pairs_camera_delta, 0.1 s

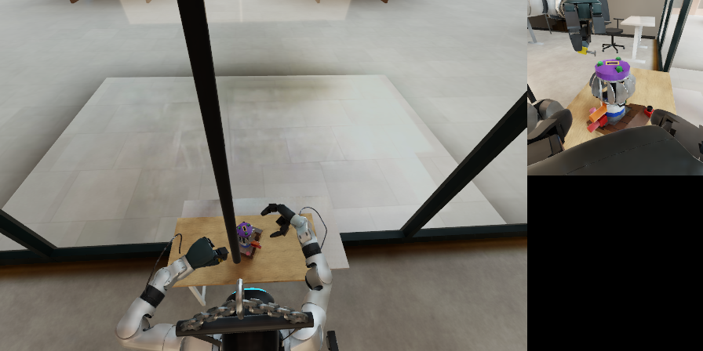R 12 189 936, -92 39 -3, -32 -72 61, 88, tips -32 25 124, -34 126 124, -58 39 54. L -153 295 836, 46 42 78, 82 -54 -19, 15, tips 12 70 124, 12 88 123, 46 35 50. Camera 1056, 1 -66 -75

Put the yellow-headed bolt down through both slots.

R: rotation rx=+0.0 ry=+0.0 rz=-0.1 grip=+5 | L: position x=+9 y=-50 z=-10 rotation rx=-6.6 ry=+9.4 rz=-15.2 grip=-15 index index_x=+0 index_y=+0 index_z=+0
